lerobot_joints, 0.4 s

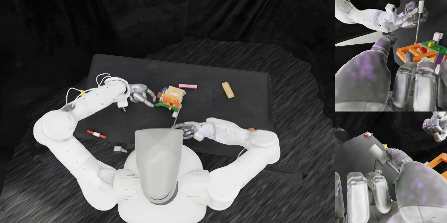R joints 70 -52 -28 97 14 15 -10, 307 -45 114, -20 96 18, -4 -19 98, 14, tips -41 -84 195, -40 -105 196, -24 -78 98, -3 -82 92, 18 -87 80. L joints 132 -34 -63 99 -7 24 2, 403 65 268, -54 -63 -56, 77 -10 -64, 37, tips -47 70 198, -46 116 198, -25 75 101, -5 78 96, 15 80 86. Camera 42 -27 1288, 30 1 -96, 2 -100 -1
{"right_j1.pos": 70.2, "right_j2.pos": -51.7, "right_j3.pos": -28.5, "right_j4.pos": 97.4, "right_j5.pos": 14.3, "right_j6.pos": 15.2, "right_j7.pos": -10.1, "right_grip.pos": 14, "right_thumb_x.pos": -40.6, "right_thumb_y.pos": -84.4, "right_thumb_z.pos": 194.9, "right_index_x.pos": -40.4, "right_index_y.pos": -104.7, "right_index_z.pos": 195.5, "right_middle_x.pos": -23.6, "right_middle_y.pos": -78.0, "right_middle_z.pos": 98.2, "right_ring_x.pos": -2.6, "right_ring_y.pos": -81.6, "right_ring_z.pos": 91.9, "right_little_x.pos": 17.5, "right_little_y.pos": -86.7, "right_little_z.pos": 80.2, "left_j1.pos": 132.1, "left_j2.pos": -33.8, "left_j3.pos": -62.5, "left_j4.pos": 98.6, "left_j5.pos": -7.3, "left_j6.pos": 23.6, "left_j7.pos": 1.7, "left_grip.pos": 39, "left_thumb_x.pos": -46.7, "left_thumb_y.pos": 70.4, "left_thumb_z.pos": 198.0, "left_index_x.pos": -46.0, "left_index_y.pos": 115.7, "left_index_z.pos": 198.2, "left_middle_x.pos": -25.4, "left_middle_y.pos": 74.9, "left_middle_z.pos": 100.6, "left_ring_x.pos": -5.2, "left_ring_y.pos": 77.6, "left_ring_z.pos": 96.0, "left_little_x.pos": 15.2, "left_little_y.pos": 80.4, "left_little_z.pos": 85.8}

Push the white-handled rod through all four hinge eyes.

{"right_j1.pos": 70.5, "right_j2.pos": -51.0, "right_j3.pos": -28.1, "right_j4.pos": 95.5, "right_j5.pos": 15.1, "right_j6.pos": 16.5, "right_j7.pos": -11.1, "right_grip.pos": 0, "right_thumb_x.pos": -40.6, "right_thumb_y.pos": -84.2, "right_thumb_z.pos": 195.0, "right_index_x.pos": -40.4, "right_index_y.pos": -104.7, "right_index_z.pos": 195.5, "right_middle_x.pos": -23.6, "right_middle_y.pos": -78.0, "right_middle_z.pos": 98.2, "right_ring_x.pos": -2.7, "right_ring_y.pos": -81.7, "right_ring_z.pos": 91.8, "right_little_x.pos": 17.5, "right_little_y.pos": -86.7, "right_little_z.pos": 80.2, "left_j1.pos": 132.1, "left_j2.pos": -33.8, "left_j3.pos": -62.5, "left_j4.pos": 98.6, "left_j5.pos": -7.3, "left_j6.pos": 23.6, "left_j7.pos": 1.7, "left_grip.pos": 41, "left_thumb_x.pos": -46.4, "left_thumb_y.pos": 71.2, "left_thumb_z.pos": 197.8, "left_index_x.pos": -46.0, "left_index_y.pos": 115.7, "left_index_z.pos": 198.2, "left_middle_x.pos": -25.4, "left_middle_y.pos": 74.9, "left_middle_z.pos": 100.5, "left_ring_x.pos": -5.2, "left_ring_y.pos": 77.6, "left_ring_z.pos": 96.0, "left_little_x.pos": 15.2, "left_little_y.pos": 80.5, "left_little_z.pos": 85.7}
